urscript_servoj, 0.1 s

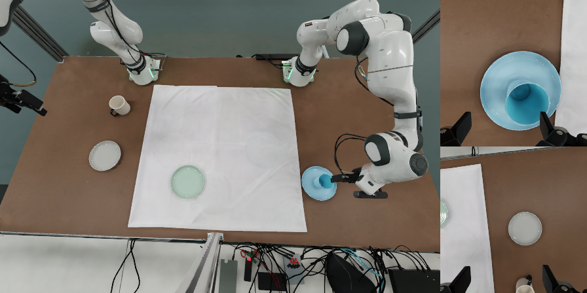R joints 0 1 -7 -82 0 89 0, 570 -591 532, 11 -2 -99, -9 -100 1, 89. L joints 4 38 5 -86 -12 122 14, 700 610 138, 0 -13 -99, 2 -99 13, 88. Camera 861 54 1068, -33 -3 -94, -3 100 -2
servoj([-0.0036, 0.0128, -0.1196, -1.4261, -0.0029, 1.5455, -0.0086]) # right
rq_move(0) # right
servoj([0.0693, 0.6627, 0.0870, -1.4982, -0.2060, 2.1228, 0.2368]) # left
rq_move(3) # left

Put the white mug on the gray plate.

servoj([0.0693, 0.6543, 0.0870, -1.5076, -0.2062, 2.1259, 0.2373]) # left
rq_move(0) # left
